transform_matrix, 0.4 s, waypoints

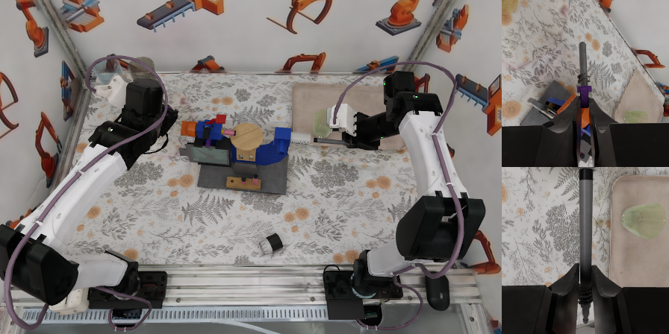R 323 -269 209, 27 51 -82, 96 -10 26, 12. L 368 193 271, 84 9 -53, 46 -64 62, 8. Camera -172 7 954, 49 -2 -87, -1 -100 2
right matrix: -0.055 0.960 0.275 0.323 0.856 -0.096 0.508 -0.269 0.514 0.263 -0.817 0.209; gripper: 0.012
left matrix: 0.284 0.458 0.842 0.368 0.767 -0.636 0.087 0.193 0.575 0.621 -0.532 0.271; gripper: 0.008

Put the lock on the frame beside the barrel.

right matrix: -0.055 0.960 0.275 0.323 0.856 -0.096 0.507 -0.269 0.513 0.263 -0.817 0.209; gripper: 0.000
left matrix: 0.382 0.199 0.902 0.275 0.827 -0.510 -0.238 0.168 0.413 0.837 -0.359 0.265; gripper: 0.000
